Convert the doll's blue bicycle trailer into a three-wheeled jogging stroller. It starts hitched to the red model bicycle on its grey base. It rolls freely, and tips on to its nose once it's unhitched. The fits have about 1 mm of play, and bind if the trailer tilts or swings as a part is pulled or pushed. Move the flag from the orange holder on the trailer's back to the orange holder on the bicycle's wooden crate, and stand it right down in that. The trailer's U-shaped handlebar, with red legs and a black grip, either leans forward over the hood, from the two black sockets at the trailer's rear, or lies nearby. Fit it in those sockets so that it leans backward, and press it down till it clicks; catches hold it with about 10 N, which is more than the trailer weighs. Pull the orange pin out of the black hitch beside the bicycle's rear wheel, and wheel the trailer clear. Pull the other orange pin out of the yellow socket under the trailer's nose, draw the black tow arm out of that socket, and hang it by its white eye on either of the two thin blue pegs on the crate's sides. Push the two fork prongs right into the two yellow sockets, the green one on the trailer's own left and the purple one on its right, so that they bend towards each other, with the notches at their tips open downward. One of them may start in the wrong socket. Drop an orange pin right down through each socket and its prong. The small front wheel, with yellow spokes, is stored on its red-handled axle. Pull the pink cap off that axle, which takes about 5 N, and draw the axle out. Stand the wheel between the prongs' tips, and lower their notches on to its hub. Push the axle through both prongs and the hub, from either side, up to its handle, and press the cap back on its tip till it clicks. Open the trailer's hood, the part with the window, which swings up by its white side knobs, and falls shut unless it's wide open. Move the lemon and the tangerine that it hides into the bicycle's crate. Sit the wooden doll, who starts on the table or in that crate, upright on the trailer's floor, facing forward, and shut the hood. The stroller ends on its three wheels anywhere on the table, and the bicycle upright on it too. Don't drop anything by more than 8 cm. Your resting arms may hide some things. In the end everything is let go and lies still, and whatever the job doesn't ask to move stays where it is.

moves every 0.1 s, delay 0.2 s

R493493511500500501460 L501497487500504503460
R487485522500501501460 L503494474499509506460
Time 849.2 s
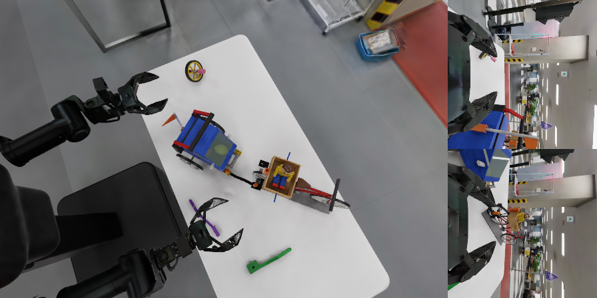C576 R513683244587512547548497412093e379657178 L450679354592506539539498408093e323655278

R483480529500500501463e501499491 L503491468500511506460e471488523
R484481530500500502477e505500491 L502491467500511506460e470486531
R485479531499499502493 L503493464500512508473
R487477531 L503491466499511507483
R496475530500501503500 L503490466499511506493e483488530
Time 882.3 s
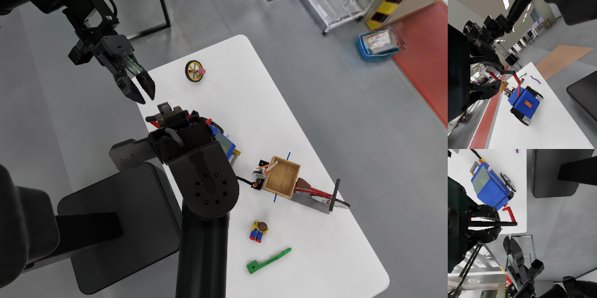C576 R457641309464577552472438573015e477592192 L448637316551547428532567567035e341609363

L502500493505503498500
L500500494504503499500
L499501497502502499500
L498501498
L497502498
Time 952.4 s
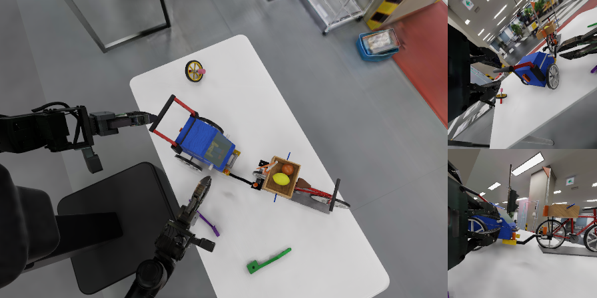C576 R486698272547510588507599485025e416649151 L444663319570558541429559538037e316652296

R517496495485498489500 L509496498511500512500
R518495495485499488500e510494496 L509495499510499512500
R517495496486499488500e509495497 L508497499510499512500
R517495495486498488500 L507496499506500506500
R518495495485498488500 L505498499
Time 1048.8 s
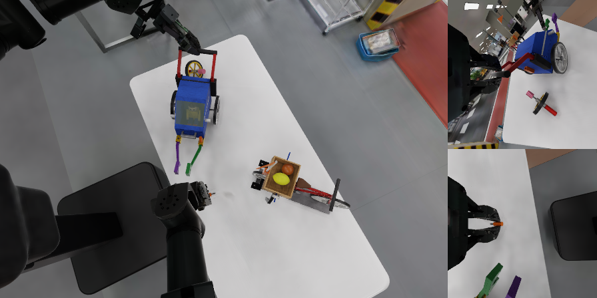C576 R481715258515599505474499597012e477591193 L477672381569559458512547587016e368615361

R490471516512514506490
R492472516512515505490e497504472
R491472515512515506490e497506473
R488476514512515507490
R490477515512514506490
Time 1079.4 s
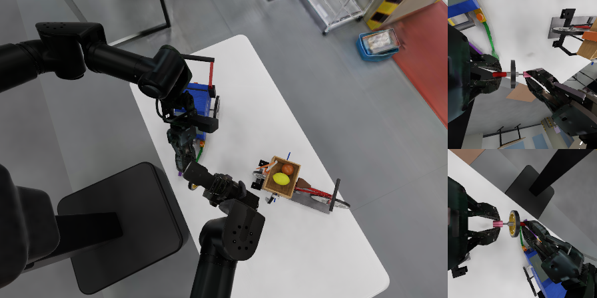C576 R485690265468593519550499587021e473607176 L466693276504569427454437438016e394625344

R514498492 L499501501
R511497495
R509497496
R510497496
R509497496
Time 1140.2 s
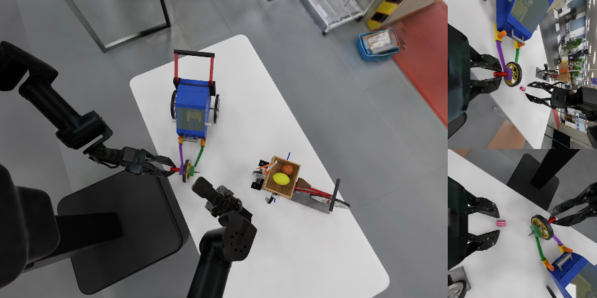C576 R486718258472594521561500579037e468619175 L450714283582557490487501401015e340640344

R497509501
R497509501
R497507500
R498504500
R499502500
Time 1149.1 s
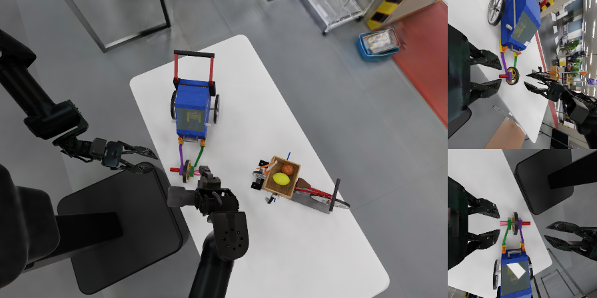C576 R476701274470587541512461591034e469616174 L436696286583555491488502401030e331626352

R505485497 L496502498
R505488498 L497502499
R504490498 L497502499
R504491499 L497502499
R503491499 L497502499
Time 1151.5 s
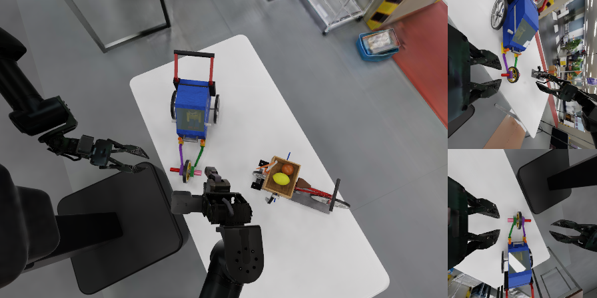C576 R482687271471586541511460591034e470610169 L431692286582556490487501401030e329620355

done
